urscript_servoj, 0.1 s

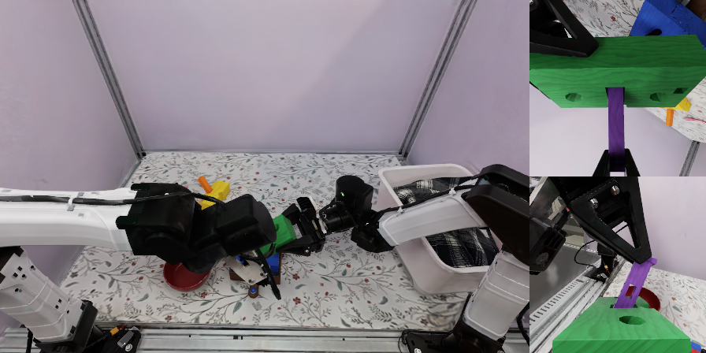R joints 46 100 41 51 -62 -14, 167 -9 193, -30 95 -5, 94 31 14, 60. L joints -82 90 82 -54 -45 83, 159 54 243, 75 -25 -62, -17 82 -55, 13. Camera -172 9 649, 77 2 -64, 2 -100 -1
servoj([0.8013, 1.7375, 0.7222, 0.8897, -1.0751, -0.2371]) # right
rq_move(94) # right
servoj([-1.4372, 1.5686, 1.4246, -0.9438, -0.7782, 1.4439]) # left
rq_move(220) # left

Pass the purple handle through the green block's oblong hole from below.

servoj([0.8078, 1.7395, 0.7652, 0.8862, -1.0679, -0.2452]) # right
rq_move(203) # right
servoj([-1.4294, 1.5730, 1.4204, -0.9303, -0.7522, 1.4355]) # left
rq_move(255) # left
